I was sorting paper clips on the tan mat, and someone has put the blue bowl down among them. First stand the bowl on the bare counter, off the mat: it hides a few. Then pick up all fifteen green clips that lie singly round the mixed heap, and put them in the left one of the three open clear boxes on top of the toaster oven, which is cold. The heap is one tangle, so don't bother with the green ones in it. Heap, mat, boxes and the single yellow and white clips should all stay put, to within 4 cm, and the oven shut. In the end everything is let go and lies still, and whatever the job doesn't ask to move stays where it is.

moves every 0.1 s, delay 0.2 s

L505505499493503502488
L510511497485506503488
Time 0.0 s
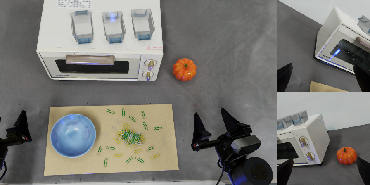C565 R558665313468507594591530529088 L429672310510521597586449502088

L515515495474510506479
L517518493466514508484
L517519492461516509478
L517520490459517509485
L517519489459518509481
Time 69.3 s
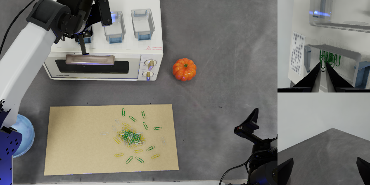C565 R600665311536507593588530464088 L471656374501580560522559422006

L499499503
L499499502
hold
hold
hold
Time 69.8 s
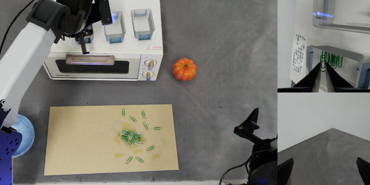C565 R600665311536507593588530464088 L471655375501579561522560423006

L500499500501500500514
L500497500501500500506
L501486498
L502474495
L508470478499499500500
L513474461496498501500
L523496446493489497500
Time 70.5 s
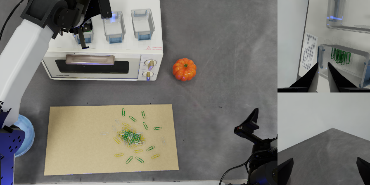C565 R600665311536507593588530464088 L472646373502577564523562425012

L526518440490480493500
L528536445488471488505
L526542451489465485505
L523549458488459484500
L523553460488457483500
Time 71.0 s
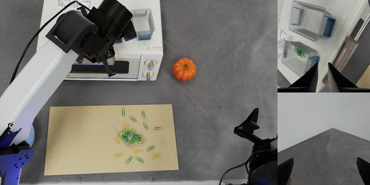C565 R600665311536507593588530464088 L486653348493585552551548429016

L522559465487456482500
L522564467486456482500
L522565474487458482500
L521566477488460483500
L518566485490466486500
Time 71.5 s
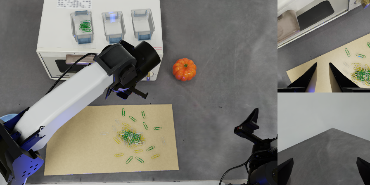C565 R600665311536507593588530464088 L496680331489595528594519472016

L515566491491471488500
L510553500495481492500
L505540506498489495500
L502520506500495498500
L500509502
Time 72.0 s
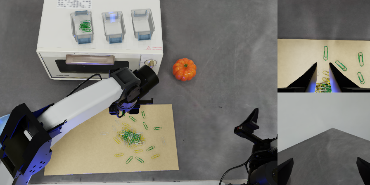C565 R600665311536507593588530464088 L502707327497599515599502510016

L499503499
L498503498
L498502498
L498503498
L498503498
L498502498
L498501499
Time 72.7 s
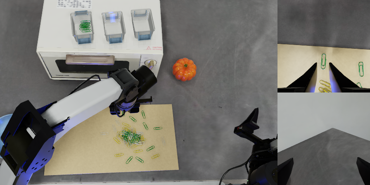C565 R600665311536507593588530464088 L502709328498599515599500512016

hold
hold
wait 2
L501507499500503500500
L502515497500506500500
L503515498500506500500
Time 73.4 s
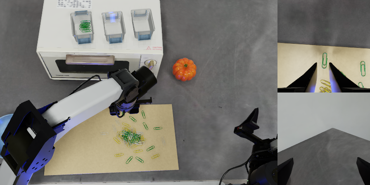C565 R600665311536507593588530464088 L501710328497599514599502512016

L504512500501503499500
L503508502
L503509502
L503508502500501499483
L503508502500501499483
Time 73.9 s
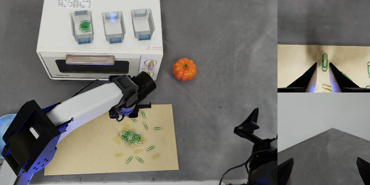C565 R600665311536507593588530464088 L501714327497599514600502507016

L505508502499501498494
L505508501499501497494
L505508501499501497494
L506492501
L506477501
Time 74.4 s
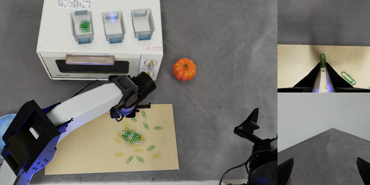C565 R600665311536507593588530464088 L500714327495599515600504507006

L504479501
L501488500
L501495500
L502495500
L502495500
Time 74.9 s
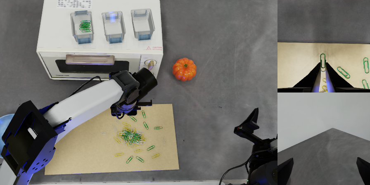C565 R600665311536507593588530464088 L501710327496599514600503507006

L502495501
L502496501
L501497501
hold
hold
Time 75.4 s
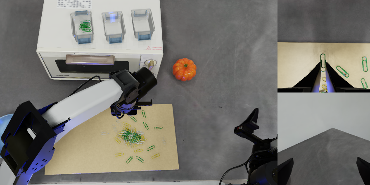C565 R600665311536507593588530464088 L502709327497599514600502506006

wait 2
L499485497501502501494
L498471494502504502494
L494450498506514506494
L489439504509522511494
L482435513511529515494
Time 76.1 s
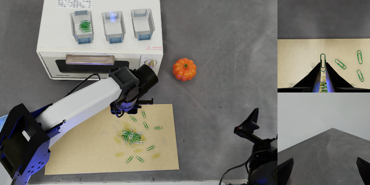C565 R600665311536507593588530464088 L502699326498599516600503500006

L477437518512534518494
L473441524513538520494
L472442529514540520494
L471445535514540520494
L472447538514540520494
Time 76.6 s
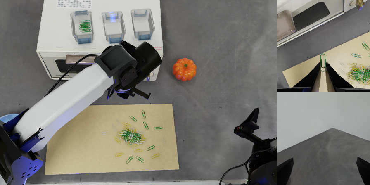C565 R600665311536507593588530464088 L494668336491592538583529452006

L471453543513538519494
L472456548513537517494
L472468554511531514494
L475478557509527511494
L483502551504517506494
